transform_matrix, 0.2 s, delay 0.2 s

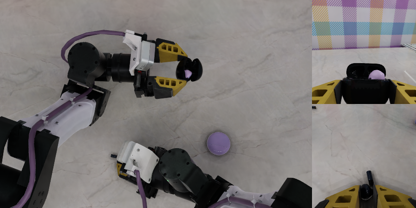R 286 55 13, 40 78 -48, 89 -46 0, 15. L 438 -79 126, -16 -98 7, -99 17 2, 49. Camera 180 -3 780, 28 -3 -96, -10 -100 0
right matrix: 0.224 0.889 0.399 0.286 0.429 -0.457 0.779 0.055 0.875 -0.003 -0.484 0.013; gripper: 0.015
left matrix: 0.035 -0.986 -0.164 0.438 0.062 0.166 -0.984 -0.079 0.997 0.024 0.066 0.126; gripper: 0.049

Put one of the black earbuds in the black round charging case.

right matrix: 0.377 0.888 0.264 0.263 0.496 -0.435 0.752 0.035 0.782 -0.152 -0.604 0.017; gripper: 0.000
left matrix: 0.034 -0.986 -0.163 0.438 0.062 0.165 -0.984 -0.079 0.998 0.023 0.067 0.126; gripper: 0.006
